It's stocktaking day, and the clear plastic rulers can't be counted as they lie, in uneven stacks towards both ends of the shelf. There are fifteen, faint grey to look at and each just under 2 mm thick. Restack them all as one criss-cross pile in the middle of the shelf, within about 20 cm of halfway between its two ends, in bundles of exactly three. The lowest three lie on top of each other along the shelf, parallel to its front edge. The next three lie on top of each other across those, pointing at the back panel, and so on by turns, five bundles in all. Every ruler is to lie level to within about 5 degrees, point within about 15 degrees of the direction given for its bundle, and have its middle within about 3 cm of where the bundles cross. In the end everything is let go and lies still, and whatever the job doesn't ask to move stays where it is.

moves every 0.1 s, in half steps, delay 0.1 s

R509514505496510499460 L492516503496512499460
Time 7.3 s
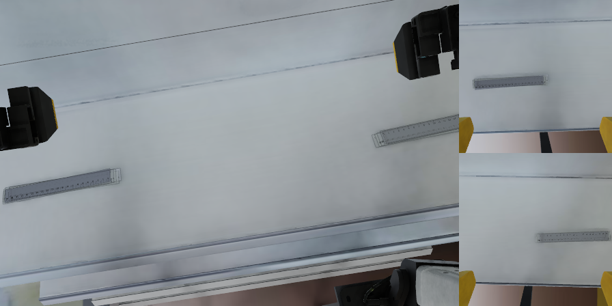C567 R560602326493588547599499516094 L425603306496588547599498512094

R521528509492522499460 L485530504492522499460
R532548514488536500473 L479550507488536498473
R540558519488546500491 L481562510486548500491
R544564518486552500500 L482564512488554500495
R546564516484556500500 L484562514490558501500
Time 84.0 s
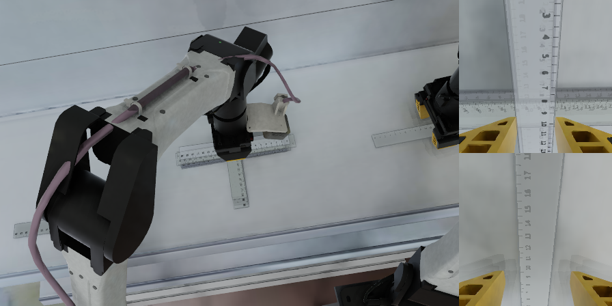C567 R584676334500600499520499402048 L490671326499600497514497401027

L496492501
L498494502
L498494502
L500494502
L500496500
L500496500
L500496500
L500496500
L500496500
L500496500
hold
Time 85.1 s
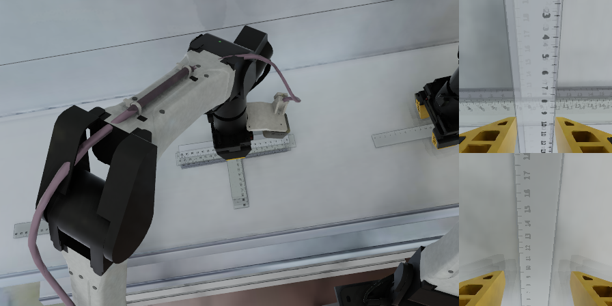C567 R584676334500600499520499402048 L490671327499600498514498401027

hold
hold
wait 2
R498504500500502500500 L498506500
R498510502498506500500 L494512499
R498512500498506502500 L493514495
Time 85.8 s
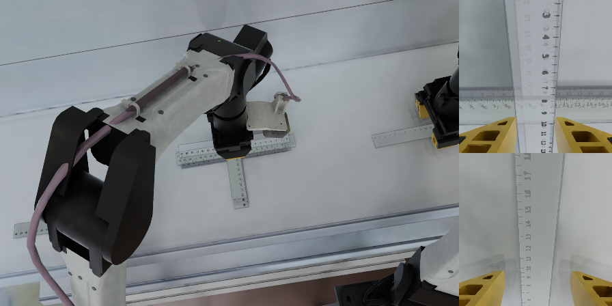C567 R584676334500600499520499402048 L490670327499600498514498401027

R498514500 L493518493
R498512502 L493522491
R498510500 L493522491
R498508498 L491522491
R498506498 L493520491
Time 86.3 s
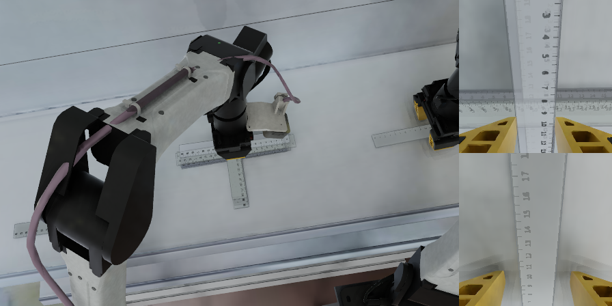C567 R584678334499600499518499402048 L491671327500600499514499401027

L491518489
L491518489
L491518491
L493516491
L495512493
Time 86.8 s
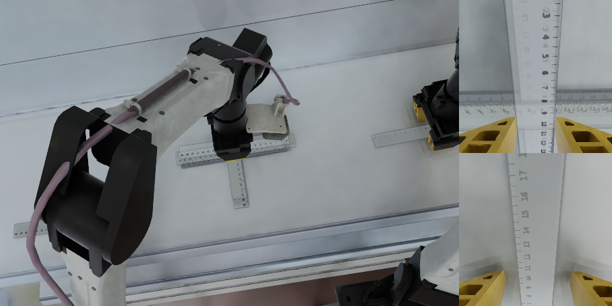C567 R584679334499600499518499402048 L490672326499600498513499401027

L495510495
L496508498
L498506500
hold
hold
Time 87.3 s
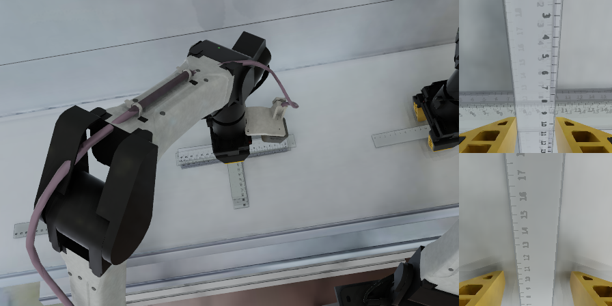C567 R584679334499600499517499402048 L490673326499600498513498401027

R500500502500500500474 L500502500500498500521
R500500502500500500474 L500502500500500500521
R500500500500500498487 L500502500500500500512
hold
hold
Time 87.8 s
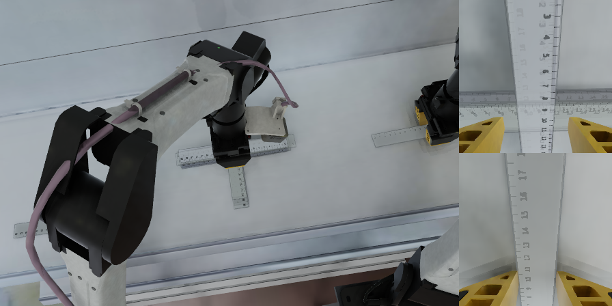C567 R584679334499600499517499401027 L490673326499600498513498401047

hold
R500500498500500498506
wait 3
R504496502 L502494502
R505492505 L503486506
R505482505 L503472506
R505474507 L507458511
R505460509 L506456513
R506444515 L504460513504500497500
R499432524508500497500 L499464508504500497500
R492422531513500496500 L495462507506500497500
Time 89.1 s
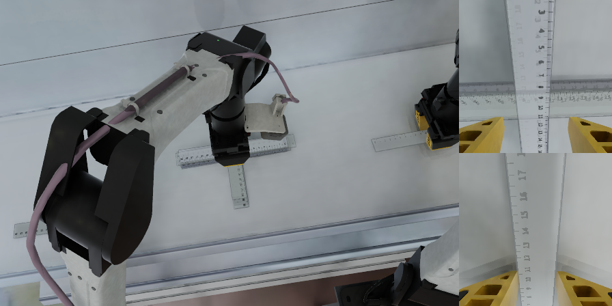C567 R583678331498600493517494402027 L489670325498600496514496401047

R478424529515484496500 L489458505507500495500
R466430528514468498500 L484454500507500495500
R461438525514456498500 L475456493506500497500
R459444523514448498500 L468464484
R457448521514444500500 L461472477
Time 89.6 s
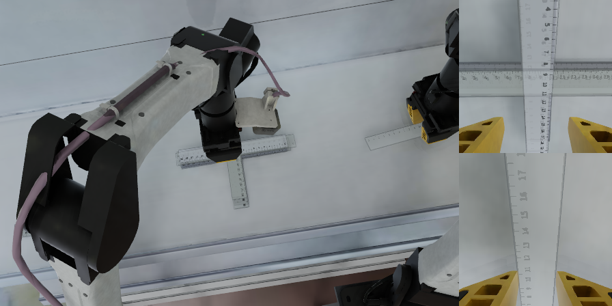C567 R577671332498600494529495404027 L485665326499600498515498401047

R456452517510442499500 L455474476
R454456512508440499500 L451474476
R452458512510440501500 L451474476
R452458512510440501500 L451478476
R450460510510440501500 L451480474
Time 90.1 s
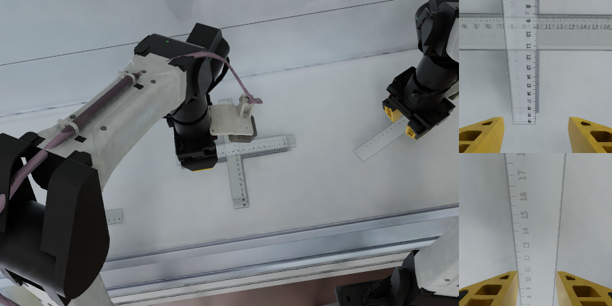C567 R568667332499600495559496420027 L475662320499600497516497401047

R449462508510440501500 L451482476
R449464506510440501500 L452482478502506498500
R449464504508440501500 L452484480502506498500
R449468502506440501500 L452486480504506499500
R449470502506440501500 L452488478504506499500
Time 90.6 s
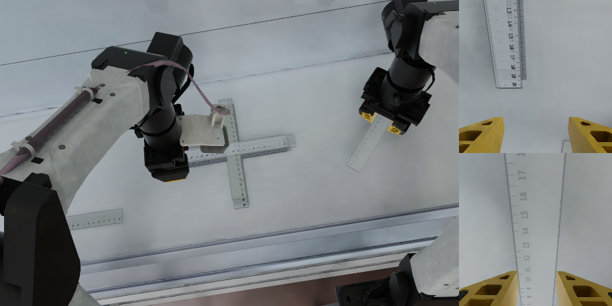C567 R557665332500600496584498445027 L464661315499600496516496401047

R449470504508440503500 L452488478504506499500
R449468504508440503500 L452490478
R447468503508440503500 L452492480
R447466505508440503500 L454494480
R445466507508440503500 L454494480
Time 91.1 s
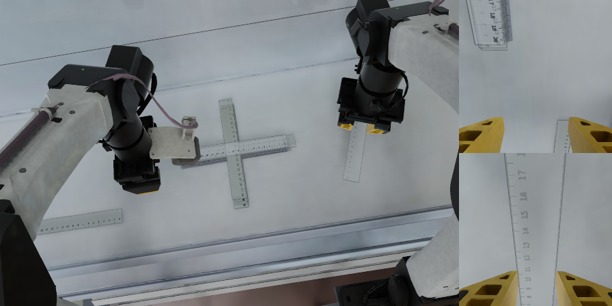C567 R547665330501600495597498478027 L453660310500600497516497401047

R446466511510440503500 L452494478
R444464515509440505500 L452496478502506500500
R443466517509440505500 L452496480502506500500
R441468517509440505500 L452498480502506500500
R442472513507440505500 L452500480504506501500
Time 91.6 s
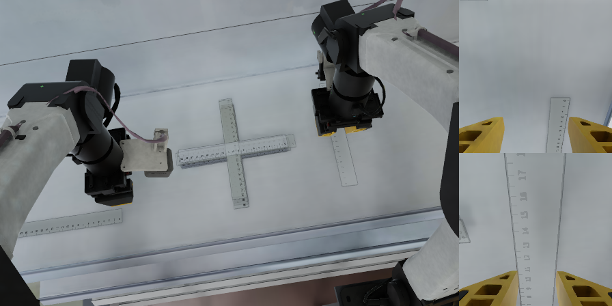C567 R537664329501600496599499513027 L442661305500600496517496401047

R442476513505440505500 L452500480504506501500
R442480513504440502500 L452502478502508500500
R440482511504438502500 L452504478502508500500
R440482511503438504500 L452506478502508500500
R440482511503440504500 L452506480502508500500
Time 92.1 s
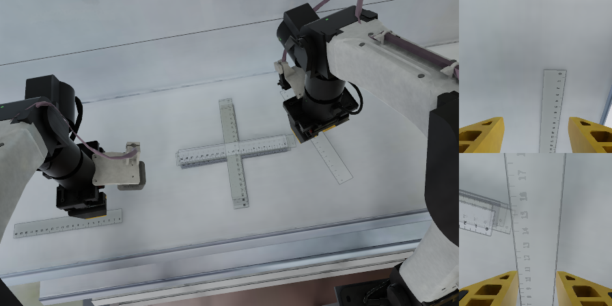C567 R527663328502600497588500547027 L432663300501600497517497402047

R440482511503440504500 L454508480502508500500
R438484508503440504500 L454508480502508500500
R438484508503440504500 L456512478502508500500
R438484508503440504500 L456514478502508500500
R436484508503438504500 L460516479502508500500
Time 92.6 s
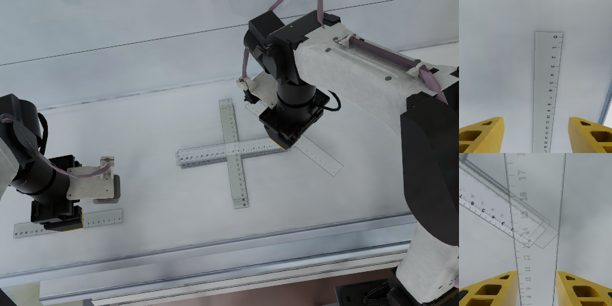C567 R516664327502600498567500574027 L421666296501600497517497402047

R436486508501438504500 L462518481500508500500
R436486508501438504500 L470520486500508500500
R439488506501440504500 L475522487500508500500
R439490506501440504500 L483526488498506500500
R437490506501438504500 L488528486494506497500
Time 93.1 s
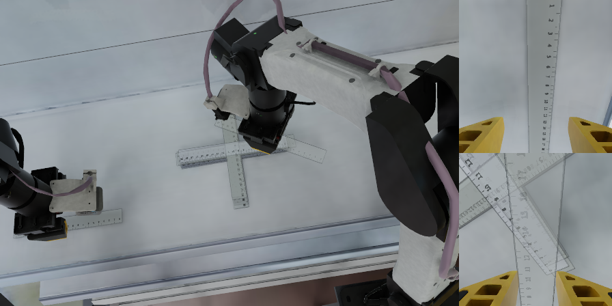C567 R506665326502600498537501593027 L413669293500600500516500401047

R437494504501438504500 L491528489494504497500
R439494504501440506500 L493526491494504497500
R455492504501454506500 L497520494
R459492507501460506500 L499516494
R459492509503464506500 L501516494
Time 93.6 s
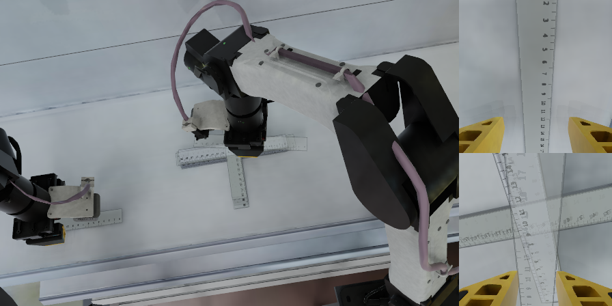C567 R498667325503600498506502600027 L411673292500600500514500401047

R457494509503466506500 L501516494
R461494507501470506500 L501514494
R465494510503478506500 L503512494
R466496512503484506500 L502512496
R466498510503490506500 L502514496
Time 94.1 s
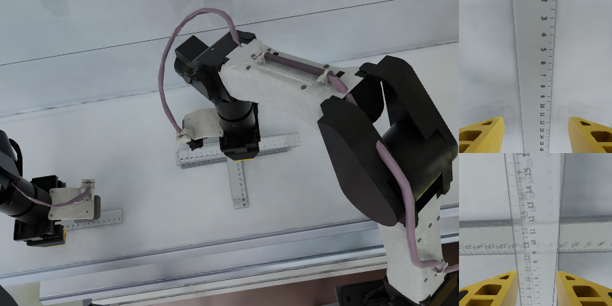C567 R495669325504600498492503600027 L411674292500600500514500401047

R466500510503492506500 L502514496
R470494510503492506500 L503512494
R474488511503494506500 L502510496
R476486511503494506500 L502508496
R476484511503494506500 L502508496
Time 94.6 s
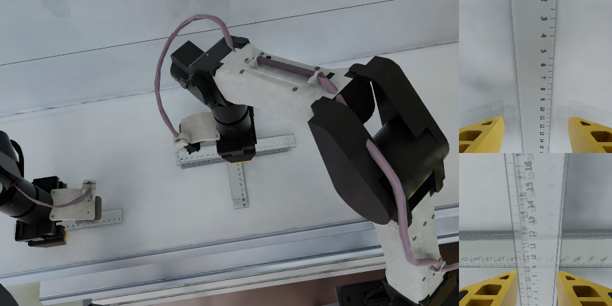C567 R493671325504600498490503599027 L411675292500600499514499401047

R476484511503494506500 L502508496
R476484511503494508500 L501506496
R483488506501496506500
R490494501
R492496499
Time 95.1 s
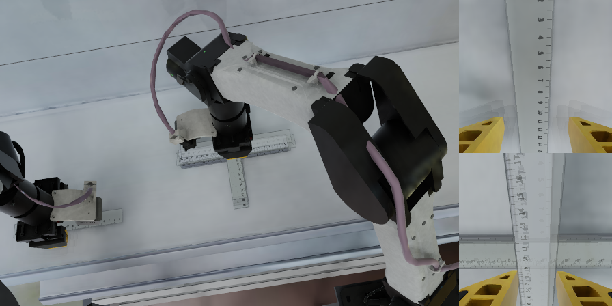C567 R491669326502600500488500599027 L411676291501600498513498401047

R494498497
hold
hold
hold
hold
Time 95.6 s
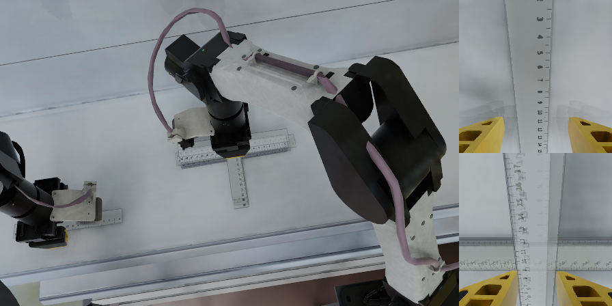C567 R490669326501600500488500599027 L411676291501600498513498401047

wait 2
R498506498 L500504502
R497510496 L499510504
R497514492 L499514504
R499518492 L500514502
R503520492 L500514500
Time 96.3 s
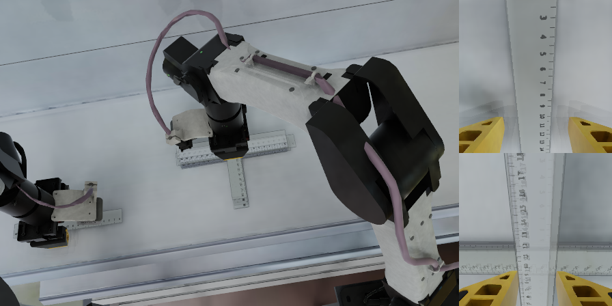C567 R489669326500600500487500599027 L411678292501600498513498401047

R507520491 L500510502
R511522489 L500506500
R514522488497502496500 L500502502
R514520488497502496500 L500502502
R514518488497502496500
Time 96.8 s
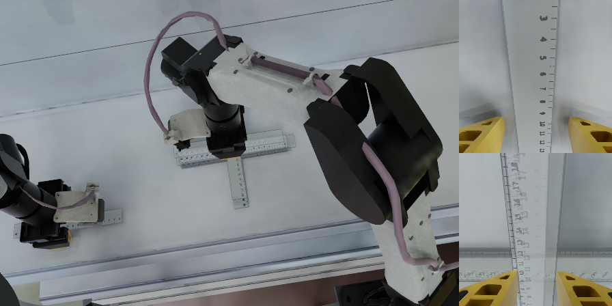C567 R488670327499600501486499599027 L411679292501600498513497401047

R514516488497502496500
R514516488497502496500
R509512491
R504506497
hold
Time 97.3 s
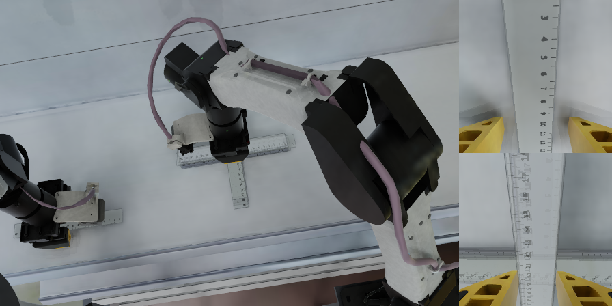C567 R489672325501600499486501599027 L411680292501600498513497401047

hold
hold
hold
hold
R500500500500500500522 L500500500502500500475
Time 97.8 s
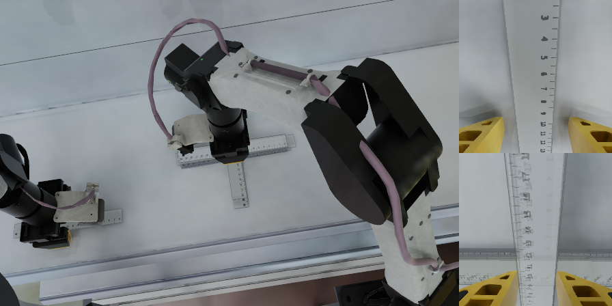C567 R490672325501600499487501599027 L411680292501600498513498401047

R502500500500500500522 L502500500502500500475
R502500500500500500512 L505500495498500498488
L505500493
L503500494
L502500496
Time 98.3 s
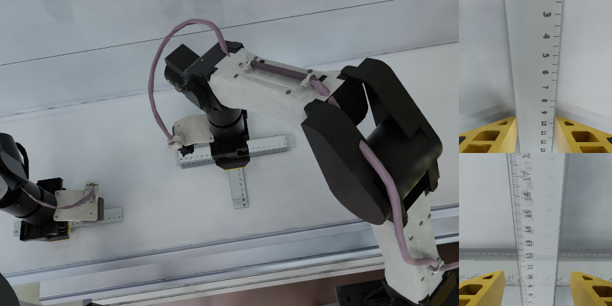C567 R490672325501600499487501599048 L410680293500600499513499401027

L502500496500500500506
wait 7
R496490503 L499496504
R493482505 L497492508
R493468507 L497482508
R491456511 L495474509
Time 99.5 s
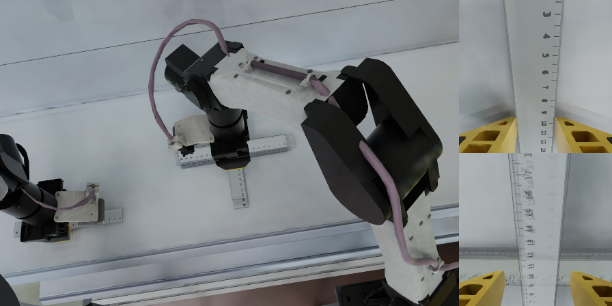C567 R490672324502600498487502599048 L411680292501600499513498401027

R494446513 L492460515
R502440514 L487446525507500505500
R524432515505512505500 L487434537513500508500
R544422520507524507500 L490430545515500508500
R539426523511524509500 L492442543515500508500
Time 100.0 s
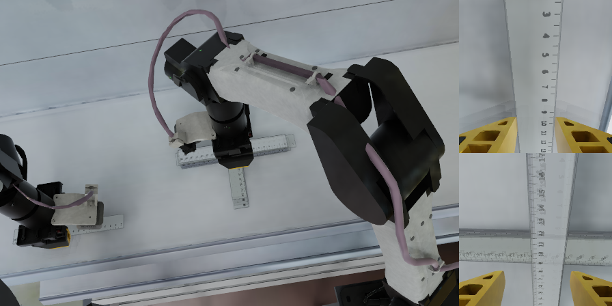C567 R493667324505600496489505599048 L413675288504600493513492401027

R550436518509530507500 L516444552513498508500
R564452506504534502500 L539442557513498508500
R566462502500534500500 L543442560515496508500
R566462504502534502500 L547446562515494508500
R562462504504534502500 L556450564513492506500
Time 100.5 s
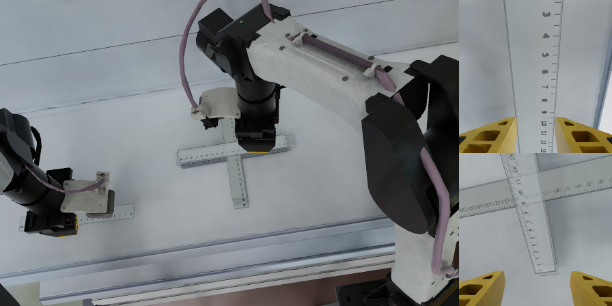C567 R504659327502600498508502600048 L420669292503600493511493401027

R566464502504534502500 L566452567513492506500
R548468502504526502500 L545458556514490504500
R550470502504526502500 L550464555514488504500
R556472501502528500500 L559466558512490503500
R566470500502532500500 L575466564512492502500
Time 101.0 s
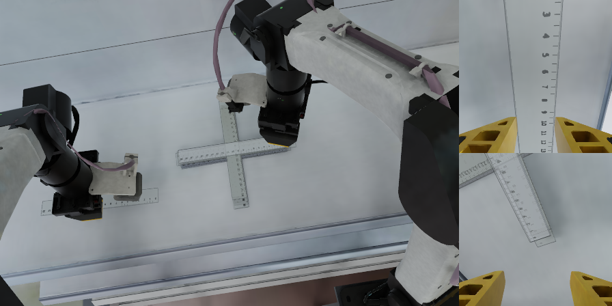C567 R515656328501600498526501596048 L433665299501600494511494401027

R550472500504526501500 L554472555512490502500
R550474500504526502500 L556478551510490501500
R556474501502528500500 L566478555508492501500
R568474503502532500500 L581478561508492499500
R550476500504524501500 L560478552508492499500
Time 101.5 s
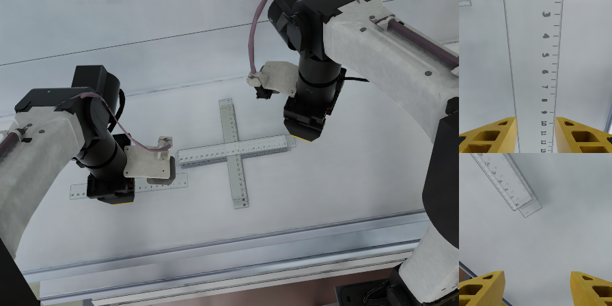C567 R526653329501600498544501590048 L446663305500600495510495401027

R551476498504524501500 L562480550508490499500
R555476499502526500500 L570482553508492499500
R568476501502532500500 L587482559510494499500
R551478498504526501500 L564482548508492499500
R549478496504524501500 L566484549508492497500
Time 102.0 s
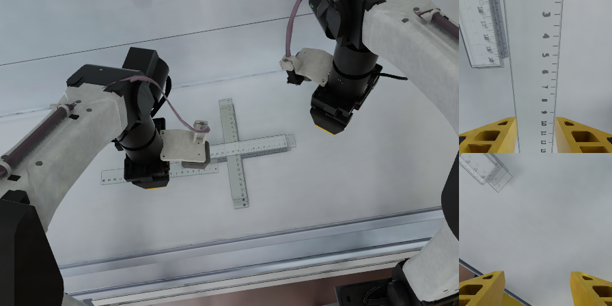C567 R537652331501600498559501581048 L459663311499600495511495401027

R555478497502526500500 L574488552508492497500
R567478498502532500500 L589490558508494497500
R551480498502524500500 L571490547508494497500
R549480498502524500500 L569492547508494497500
R553480497502526500500 L573494547508494497500
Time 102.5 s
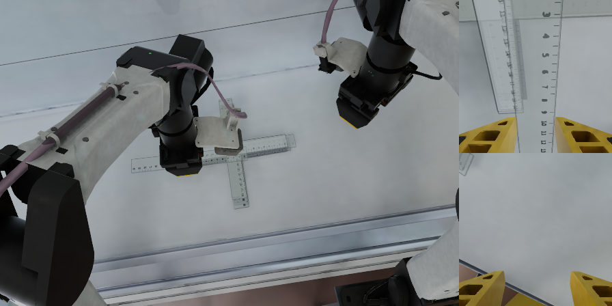C567 R548650331501600498571501570048 L471664317498600495512496401027

R559478499504530501500 L580496550508496497500
R546478500504524501500 L567496541506496497500
R540478499504520501500 L556496537506494497500
R536476501504518501500 L550498537508494497500
R534476502506518501500 L548498534509496495500
